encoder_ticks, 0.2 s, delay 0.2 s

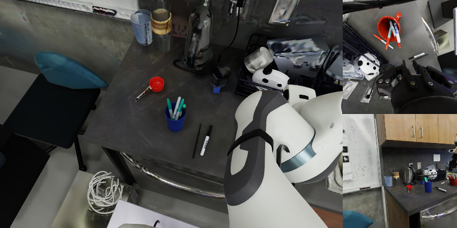R joints 5 -35 -35 -152 1 132 -82, 390 -148 188, 29 24 -93, -79 61 -9, 32. Camera 14 -17 836, 47 17 -86, 31 -95 -2
2106,1648,1655,317,2065,3553,1112,32

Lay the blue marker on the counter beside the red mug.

2186,1697,1499,378,2078,3526,877,28
